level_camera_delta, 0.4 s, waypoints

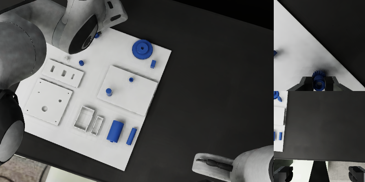R 206 803 -1, -1 100 -2, 96 1 -27, 78. L -124 1075 419, -1 100 1, 92 0 40, 15. Camera 1109, 0 98 22, 100 0 0

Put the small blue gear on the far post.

L500505500501500500519
